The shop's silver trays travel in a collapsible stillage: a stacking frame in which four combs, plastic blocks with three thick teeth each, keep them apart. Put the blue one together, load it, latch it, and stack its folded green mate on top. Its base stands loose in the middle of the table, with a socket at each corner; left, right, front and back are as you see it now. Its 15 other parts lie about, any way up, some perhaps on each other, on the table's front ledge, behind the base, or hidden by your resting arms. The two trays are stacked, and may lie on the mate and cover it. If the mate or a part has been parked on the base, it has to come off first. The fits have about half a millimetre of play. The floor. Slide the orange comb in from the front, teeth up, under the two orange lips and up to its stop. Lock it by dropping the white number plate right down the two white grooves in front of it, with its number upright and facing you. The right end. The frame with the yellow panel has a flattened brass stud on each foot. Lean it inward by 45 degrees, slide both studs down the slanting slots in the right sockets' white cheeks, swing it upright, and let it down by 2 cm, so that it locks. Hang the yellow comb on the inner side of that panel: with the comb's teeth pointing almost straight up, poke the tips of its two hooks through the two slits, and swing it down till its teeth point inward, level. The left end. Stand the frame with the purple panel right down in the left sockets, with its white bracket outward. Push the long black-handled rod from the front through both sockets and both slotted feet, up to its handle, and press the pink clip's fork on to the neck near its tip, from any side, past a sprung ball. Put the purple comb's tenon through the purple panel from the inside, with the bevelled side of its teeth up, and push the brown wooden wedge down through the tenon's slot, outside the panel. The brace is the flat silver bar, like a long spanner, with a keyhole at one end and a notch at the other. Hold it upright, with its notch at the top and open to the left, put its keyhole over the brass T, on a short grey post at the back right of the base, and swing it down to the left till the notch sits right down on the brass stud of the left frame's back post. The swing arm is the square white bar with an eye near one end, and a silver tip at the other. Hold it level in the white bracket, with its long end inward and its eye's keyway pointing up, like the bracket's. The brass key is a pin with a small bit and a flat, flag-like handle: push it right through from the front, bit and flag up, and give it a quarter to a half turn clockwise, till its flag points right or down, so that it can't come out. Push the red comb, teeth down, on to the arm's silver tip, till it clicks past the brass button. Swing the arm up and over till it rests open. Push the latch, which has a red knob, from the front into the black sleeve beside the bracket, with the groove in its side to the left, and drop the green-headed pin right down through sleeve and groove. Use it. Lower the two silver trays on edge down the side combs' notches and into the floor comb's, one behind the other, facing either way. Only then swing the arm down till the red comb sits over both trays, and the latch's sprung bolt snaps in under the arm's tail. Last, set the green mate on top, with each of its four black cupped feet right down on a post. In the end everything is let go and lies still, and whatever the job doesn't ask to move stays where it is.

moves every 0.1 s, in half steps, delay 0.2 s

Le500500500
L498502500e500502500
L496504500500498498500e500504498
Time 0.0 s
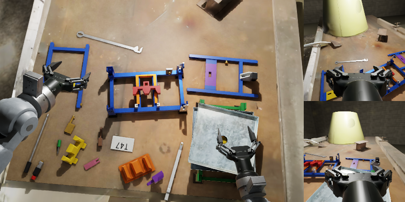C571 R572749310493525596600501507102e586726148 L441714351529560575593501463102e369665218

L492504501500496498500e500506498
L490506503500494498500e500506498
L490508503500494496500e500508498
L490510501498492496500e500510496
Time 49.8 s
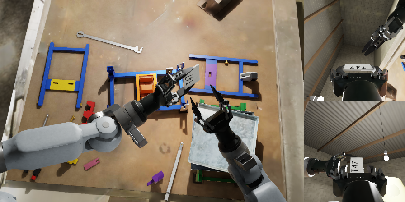C571 R535691320450444566584489553066e615733190 L532690332584493553516598488088e386665264

L461578513491514545490
L457586513490514552490
L454586517490514552490
L455588515490516552490
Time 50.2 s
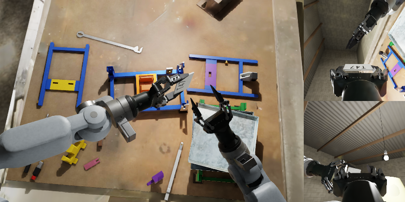C571 R535691320450444566584489553066e615733190 L527705332587521544486597482088e383660260

L456590517490516552490
L457590515490516552490
L458590517488516554490
L456590517488516554490
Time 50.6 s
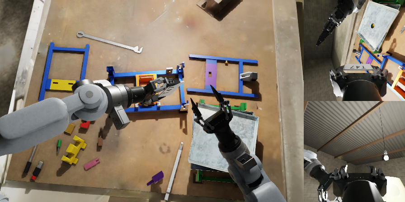C571 R535691320450444566584489553066e615733190 L518724333576557530448582478088e386654264

L456588517490516552490
L453592515490514552490
L455590515490514552490
L455588515488516552490
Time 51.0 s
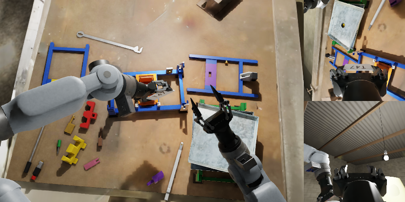C571 R535691320450444566584489553066e615733190 L509743335551584516418553481088e399649277

L459580515489514548490
L461574515491512543490
L467562512492510535490
L473550511493506527490
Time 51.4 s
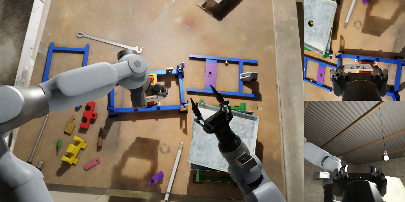C571 R535691320450444566584489553066e615733190 L502758336522597506403523488088e416646289

L479534508496504519490
L485524506497502512490e536500512
L488514503499502506490
L494504505
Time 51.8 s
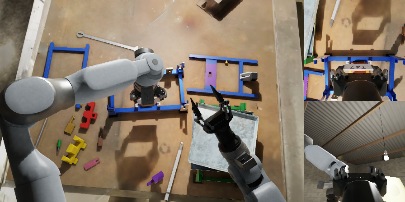C571 R535691320450444566584489553066e615733190 L498768337502600500400502494088e429648295

L496500504
L496500502
hold
hold
